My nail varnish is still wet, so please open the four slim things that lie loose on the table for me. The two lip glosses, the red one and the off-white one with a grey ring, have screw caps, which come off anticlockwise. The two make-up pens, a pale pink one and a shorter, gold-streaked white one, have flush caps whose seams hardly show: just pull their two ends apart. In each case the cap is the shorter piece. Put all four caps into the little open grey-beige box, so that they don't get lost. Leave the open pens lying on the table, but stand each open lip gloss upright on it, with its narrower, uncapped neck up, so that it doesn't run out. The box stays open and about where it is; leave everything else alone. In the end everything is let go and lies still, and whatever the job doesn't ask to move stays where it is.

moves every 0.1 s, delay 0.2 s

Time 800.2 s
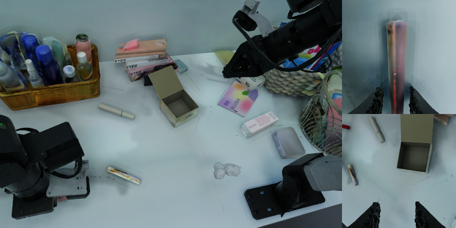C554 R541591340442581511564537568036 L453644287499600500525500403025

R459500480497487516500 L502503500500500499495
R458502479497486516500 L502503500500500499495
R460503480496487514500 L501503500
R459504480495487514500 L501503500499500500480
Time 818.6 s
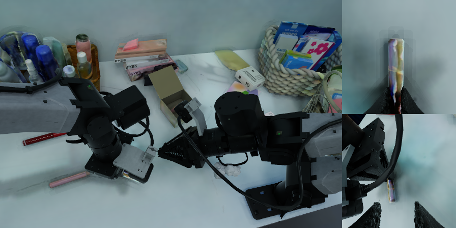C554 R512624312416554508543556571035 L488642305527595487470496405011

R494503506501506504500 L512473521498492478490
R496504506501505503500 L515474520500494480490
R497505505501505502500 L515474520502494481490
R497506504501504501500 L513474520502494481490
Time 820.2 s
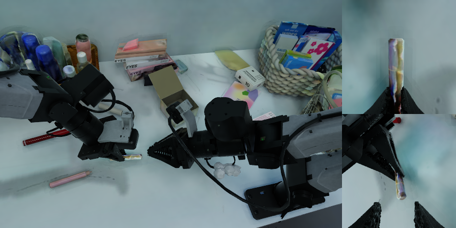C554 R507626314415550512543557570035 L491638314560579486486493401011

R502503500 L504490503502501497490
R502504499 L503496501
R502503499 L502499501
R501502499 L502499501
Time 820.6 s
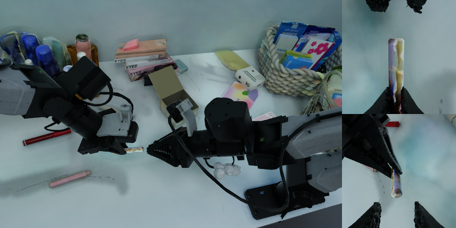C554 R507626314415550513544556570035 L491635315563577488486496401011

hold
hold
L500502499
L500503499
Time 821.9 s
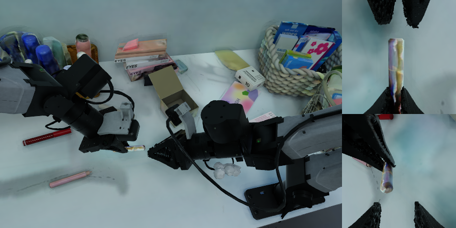C554 R507631314418556512548555569035 L492634315564576488485497401011

R478485505501500507495 L499503499
R481483505502501507491 L499503499
R483482504502501507494 L499503499
R485482504501501507492 L500502499
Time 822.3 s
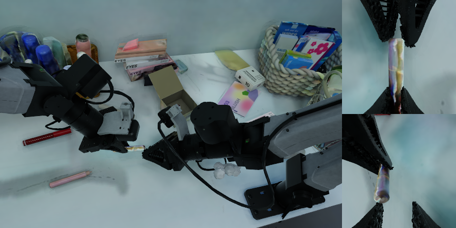C554 R504633314418556512547555569028 L492634315564576488485497401011

R486483506501501506494 L500502499
R487483506501501505500 L500502499
R488484506501501505500 L499502499
R489486505501501505500 L500503499
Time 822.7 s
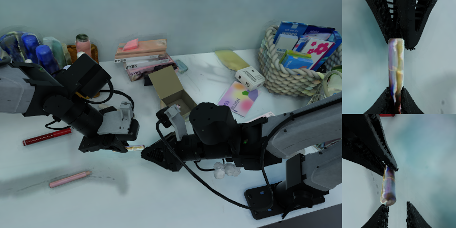C554 R503632314417554511546556569020 L492634316564576488485497401011

R495492503501501503500 L500503499
R498497502501501501481
R498497502501501501481
R498496500500500502488
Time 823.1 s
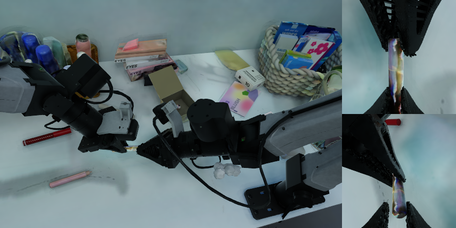C554 R501629315416552513545556569013 L492634315563576488485496401011

R498496500500500502488
R498496500500499502488
R498496500
R498496500
R502494500 L498502501
R507492500 L496503501
R513488499 L494504501
R519486498 L492506501
R524484496 L488509499
R526485495 L482514498498498504490
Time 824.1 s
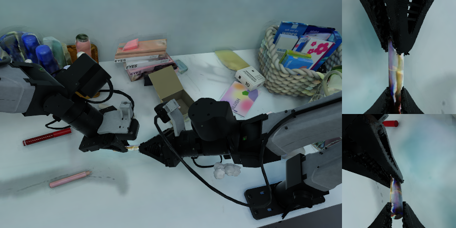C554 R502627316416552514546557569013 L493633316566574488484499401011

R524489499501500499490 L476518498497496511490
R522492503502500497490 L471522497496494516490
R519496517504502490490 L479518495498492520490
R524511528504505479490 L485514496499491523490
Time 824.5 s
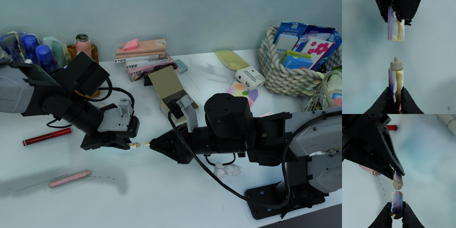C554 R507619317413547517545557568006 L490635317564577490487497401011

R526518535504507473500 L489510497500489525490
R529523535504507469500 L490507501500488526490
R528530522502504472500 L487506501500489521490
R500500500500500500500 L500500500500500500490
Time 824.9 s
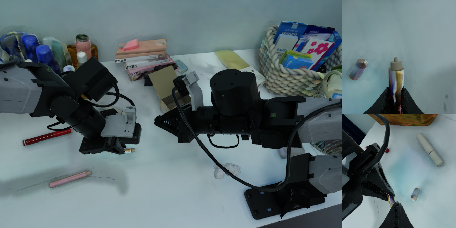C554 R509614330421555528557548567000 L491637316548588494493497400011

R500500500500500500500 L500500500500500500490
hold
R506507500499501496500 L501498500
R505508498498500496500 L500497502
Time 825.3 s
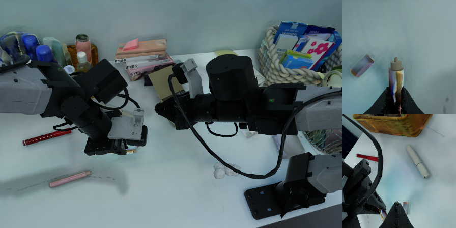C554 R508612332421553530557547567000 L491638316546589494494497400011

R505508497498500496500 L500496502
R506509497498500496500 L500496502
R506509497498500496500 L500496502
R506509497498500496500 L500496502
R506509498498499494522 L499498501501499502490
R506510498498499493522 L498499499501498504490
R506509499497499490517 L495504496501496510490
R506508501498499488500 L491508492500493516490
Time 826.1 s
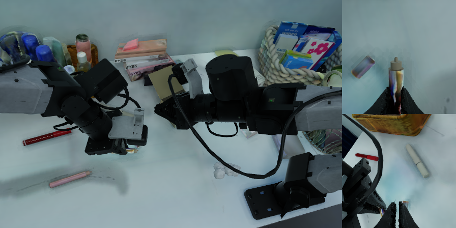C554 R509613332422556529559546566021 L491637316546589495494498400011

R506509502497499486500 L489511489500492520490
R508514502497498483500 L485515489499490523490
R510518501497498481500 L483515491499490521490
R512519500497497481500 L482513493499491518490
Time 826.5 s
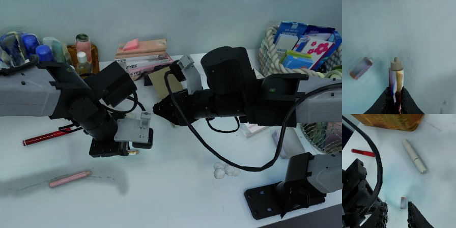C554 R509612333427563527562544565023 L492638314535594499498499400011

R513518500497497481506 L483512495500493513490
R514518501497498481506 L486512497500495509490
R513517502497498480505 L489510498500497507490
R514518502497498480500 L490509498500498506490
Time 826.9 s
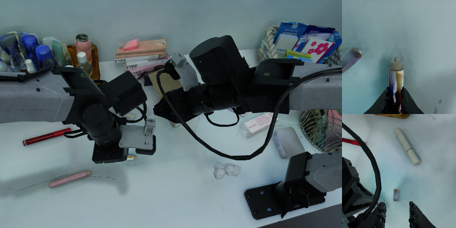C554 R510614333437575523567537565028 L490641313525597501504500400011

R515518502498498480500 L491508497500498505525
R516518501498498480500 L491507497500498505525
R516518501497498479500 L492506497499498505520
R516517501497498479500 L492506497499498504500
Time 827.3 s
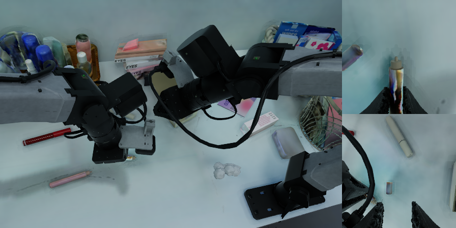C554 R511616334448583519571529565030 L490641314524597501504500400035

R516517501497497479505 L492498496499499504505
R518517500497497479505 L492489496499499503505
R519517500497498479500 L485476498499498503507
R519517500497498479500 L481463502500497503505
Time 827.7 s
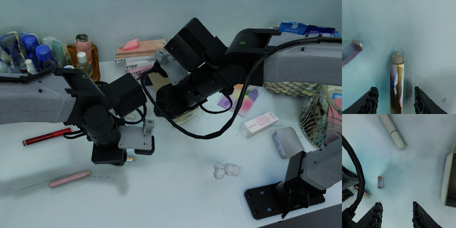C554 R512617335458589516573522565034 L488642313521598501506499400040

R518515499497498483500 L484462504501497501500
R518514499497498484500 L476462509502494501500
R518514498497498484500 L464466513502491502500
R517513500498498484500 L455470515502489504500
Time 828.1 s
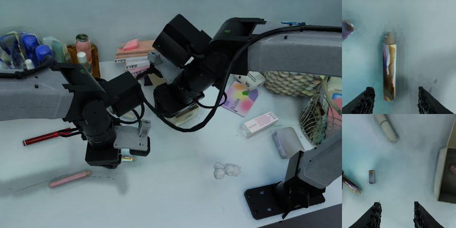C554 R513618335469594514574515565034 L484638312516599498507497400044

R517514500498498483505 L449476513501488505500
R518514499497497483505 L447481509500489506500
R517513499497497483500 L447484507499489507500
R517512498497497485500 L460484505500492505500
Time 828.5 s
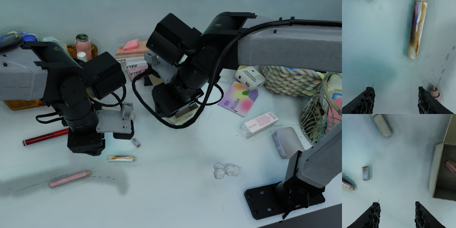C554 R513619336477597512575510565038 L469633318510600500520498402044

R517512497497498485500 L459484505500492505500
R517513496497498485500 L457484505501491505500
R516513496497498484500 L450483506500490506500
R515513496498498486500 L458484505501492505500
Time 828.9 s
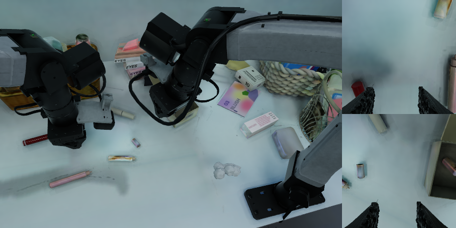C554 R514620336484598510575506566038 L458633321504600499529498404044

R509515489498498487500 L459488505500492505500
R502517483498498488500 L458494503500492506500
R499517482498498488500 L462496502500493505500
R493520477498499490500 L470500501500495504500
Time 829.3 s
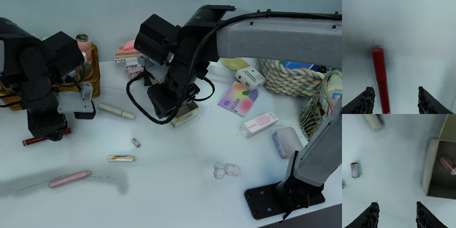C554 R513622336488599509575503567038 L449632324500600498537499407044

R491520475498501491500 L482501500501498502500
R493519477499502491500 L490500499
R492519480499502492500 L493498501
R495519485500503493500 L495495504504500499500
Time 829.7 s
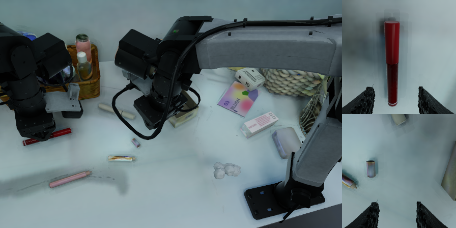C554 R507625328491599507572501569038 L442635324495600495542498409044

R495518487500503494500 L496494505504500499500
R497517489500502494500 L496494504504500499500
R499517492501502495500 L496493504504500499500
R501518495501502495500 L496493504503500499500
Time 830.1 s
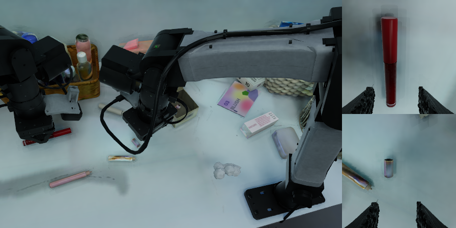C554 R503628324493600506573500568038 L441636324495600496542498409044

R503519497501501495500 L497492504503500499500
R505521497501501494500 L499492504503500499500
R507521497501501494500 L500494502
R509522497501501493500 L501497501
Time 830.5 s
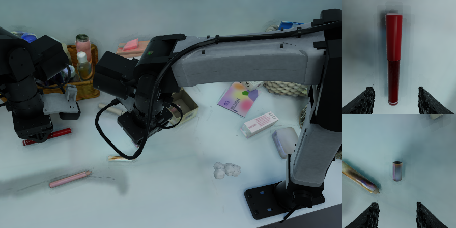C554 R501630323492599507574501567038 L440635324495600498543500410044

R511523497500500493500
R513524498500500492500
R514522497500500492500
R515521497500500491500
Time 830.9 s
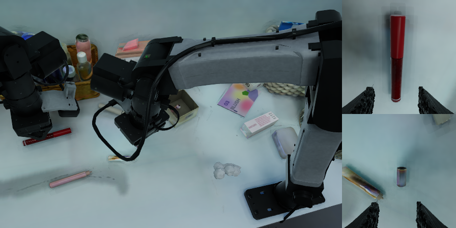C554 R499631323491599507574502567038 L440634325496600499543501410044

R515520497500500491500
R516520497500500491500
R516519497500500491500
R514516497500500493500
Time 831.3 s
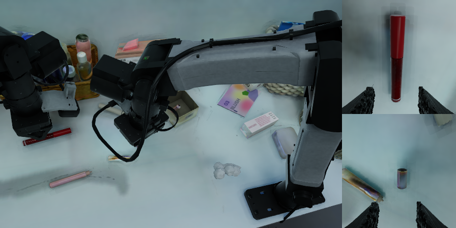C554 R499632323492599507574501567038 L440634325496600499543501409044

R509509498500500495500
R504503499
hold
hold
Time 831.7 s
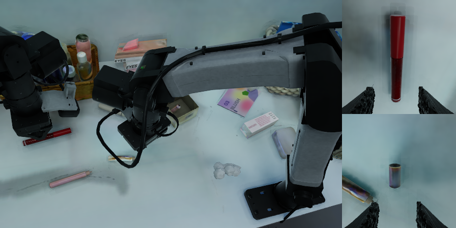C554 R502636322497600507574497567038 L440634325496600499543501409044

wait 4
R495507502500501501500
R489515505499503502500
R487519507499503502500
R484517510500502504500
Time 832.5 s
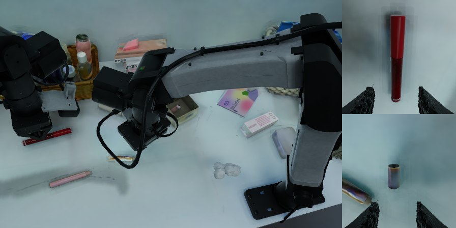C554 R503638322499600507574496567038 L440634325496600499542501409044

R484510509500501505500
R483504510501501506500
R485501509501501506500
R486501509500501506500
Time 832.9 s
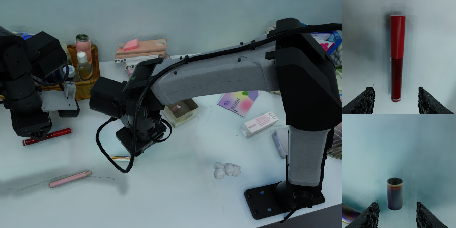C554 R501644323501600507575495566038 L440634325496600499542501409044

R488501509500501505500
R488501508500501505500
R488501508500501505481
R488501508500501505481
R491501507500500504489
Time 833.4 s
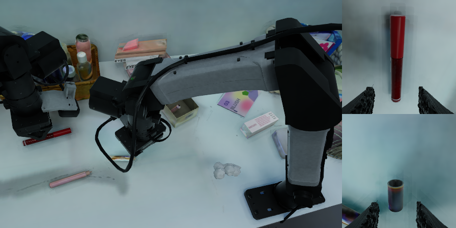C554 R500644324499600507575497566025 L440634325496600499542501409044

R495501505
R496501502
R498501500
R498501499500499500481
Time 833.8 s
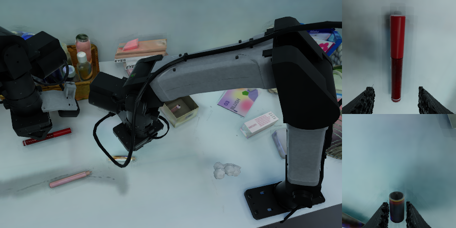C554 R499644325497600507576498565020 L441634325496600499542501409044

R499501499500499500481
R501501499500499499489
R502501499500500499489
R502501499500500499489
